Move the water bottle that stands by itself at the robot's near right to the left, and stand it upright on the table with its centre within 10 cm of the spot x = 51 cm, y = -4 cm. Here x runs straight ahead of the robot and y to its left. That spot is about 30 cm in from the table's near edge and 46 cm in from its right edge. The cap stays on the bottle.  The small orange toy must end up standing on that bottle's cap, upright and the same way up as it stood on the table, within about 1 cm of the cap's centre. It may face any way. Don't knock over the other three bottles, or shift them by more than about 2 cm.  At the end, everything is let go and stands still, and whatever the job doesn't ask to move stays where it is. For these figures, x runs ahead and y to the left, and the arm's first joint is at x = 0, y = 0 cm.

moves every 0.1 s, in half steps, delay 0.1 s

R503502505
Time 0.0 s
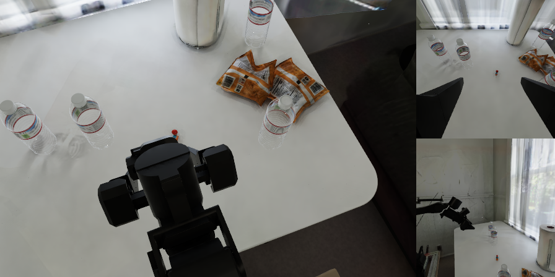C565 R484631300473562574594501534086

R512510522502506501500
R523522542504512501500
R536534561507516502500
R551544571507520502500
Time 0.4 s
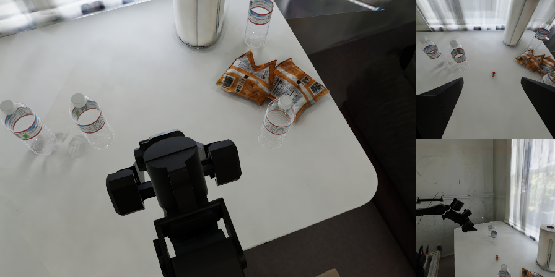C565 R486633304475561575595500531086

R569552577509524502500
R584560578511526501500
R599564572511528501500
R607566561513528501500
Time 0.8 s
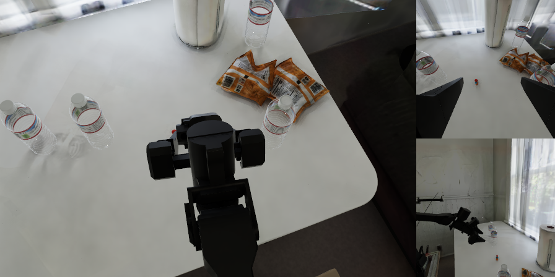C565 R502645321490555583599500512086

R609566546513528501500
R611564531510528499500
R604556521510526499500
R595552509510522499500
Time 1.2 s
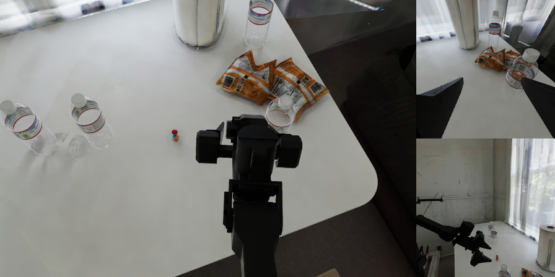C565 R525659330507549587600500492086

R579540500508518500500
R559530497506514499500
R532518498504508499500
R512506499
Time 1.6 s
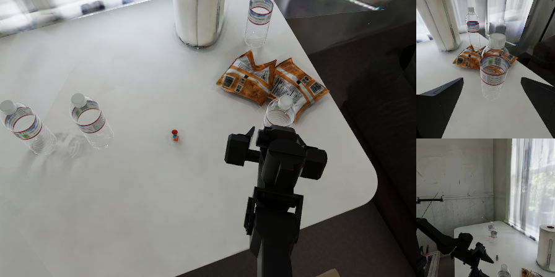C565 R538666330517545588598501481086

hold
hold
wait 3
R502504510
R505510519
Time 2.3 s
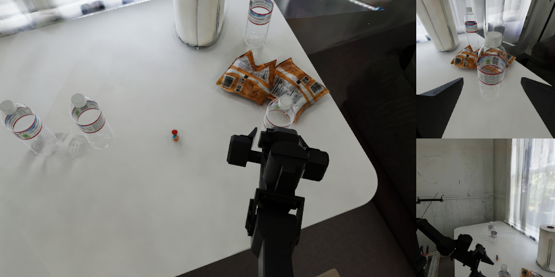C565 R540667330518544588598500480086

R506512525
R506512525
R506512525
R506512525
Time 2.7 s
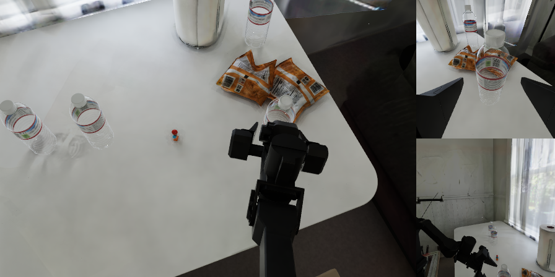C565 R541669334518544588598500480086

R506512525
R505512526
R506512525
R506512525
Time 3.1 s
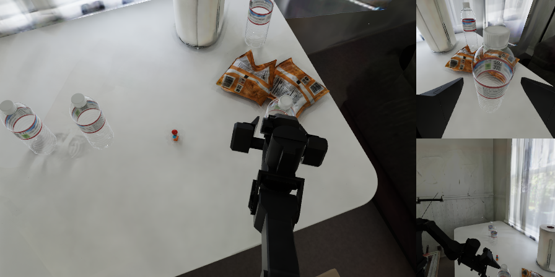C565 R542672340518544588598501480086

R506510523
R504510524
R503508520
R503508514
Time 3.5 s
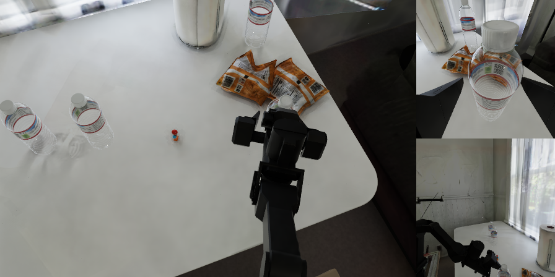C565 R543674344518544588598501480086

R502504508500502500460
R500502502500502500460
R500500500500500500460
R500500500500500500460
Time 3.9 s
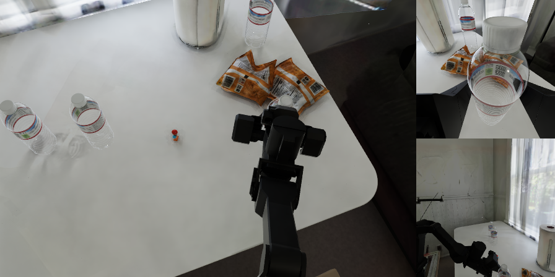C565 R543675346518544588598501480054

R500500500500500500460
R502500500500500500460
R500500500500500500460
R500490500
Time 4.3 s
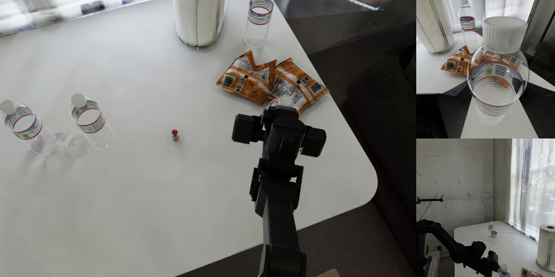C565 R543675346518544588598501480053

R500480500
R500474500
R500468502
R499460504
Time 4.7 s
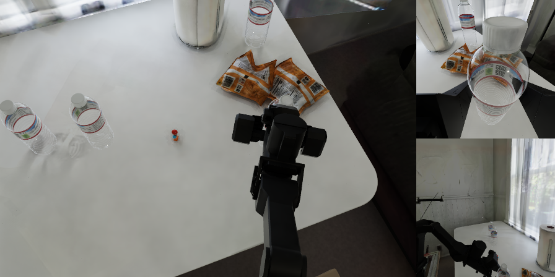C565 R543674345518547587598501480053

R499460502
R500460502
R500464502
R500462502
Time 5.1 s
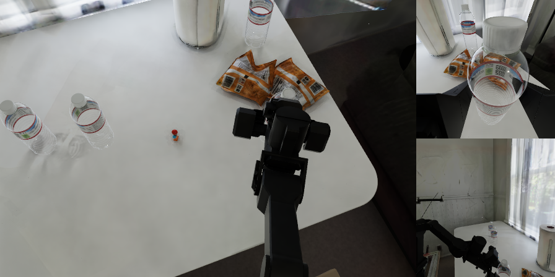C565 R543668345518546587598500480053

R500464502
R500462502
R500462502
R500472502
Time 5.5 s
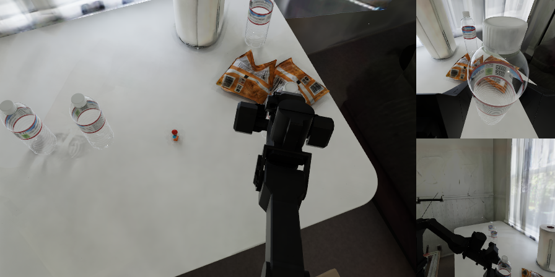C565 R543663346518546587598500480053

R500482502
R500490502
R500492502
R500488502
R500492500
R500492502
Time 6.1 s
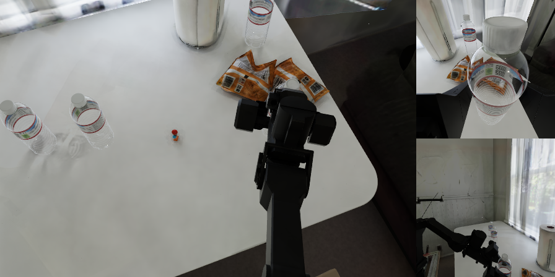C565 R543661346518546587598500479053

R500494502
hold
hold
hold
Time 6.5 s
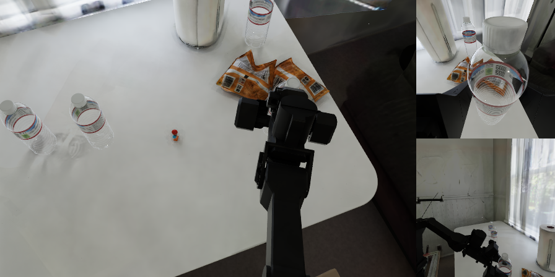C565 R543660346518545587598500479053

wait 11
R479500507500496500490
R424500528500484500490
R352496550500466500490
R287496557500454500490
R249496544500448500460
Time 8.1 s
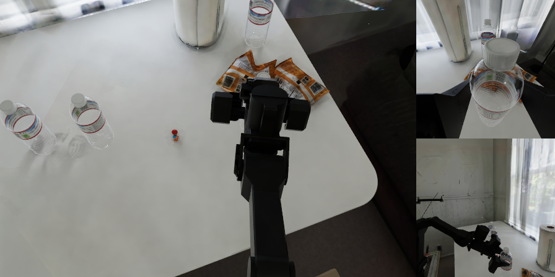C565 R524659352505545589600500494056

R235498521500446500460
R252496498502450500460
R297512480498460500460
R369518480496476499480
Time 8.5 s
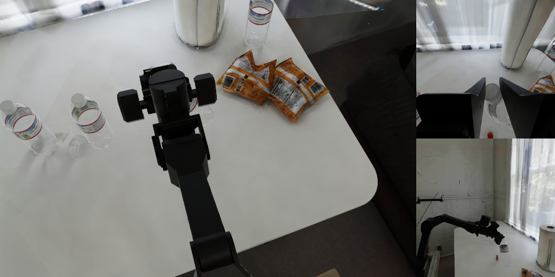C565 R479656357477542588597500526019

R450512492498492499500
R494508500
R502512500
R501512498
